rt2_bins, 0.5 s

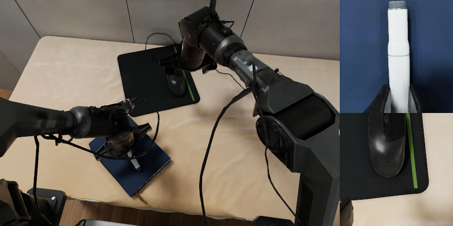R 416 -38 150, 26 6 -97, 25 -97 1, 87. L 203 121 38, 10 9 -99, 64 -77 0, 15. Camera -10 -34 691, 46 5 -88, 12 -99 0

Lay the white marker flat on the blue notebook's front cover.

0 128 128 128 128 128 128 28 128 128 128 128 128 128 255
